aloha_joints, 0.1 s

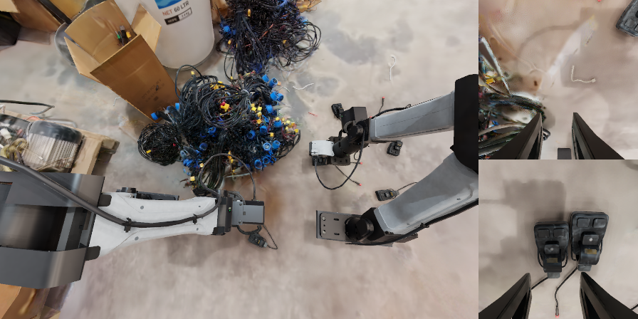R joints 3 118 40 -14 0 -88, 249 -312 72, -2 0 -100, 100 1 -2, 48. L joints -87 107 47 -30 -2 1, 22 51 137, 4 -1 -100, -100 -4 -3, 31. Camera 49 -2 738, 23 7 -97, 10 -99 -4
[-1.513, 1.860, 0.827, -0.525, -0.037, 0.023, 0.32, 0.051, 2.057, 0.705, -0.242, 0.001, -1.530, 0.49]

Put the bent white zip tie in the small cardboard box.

[-1.549, 1.961, 0.814, -0.440, -0.014, -0.010, 0.32, 0.051, 2.057, 0.705, -0.242, 0.001, -1.530, 0.48]
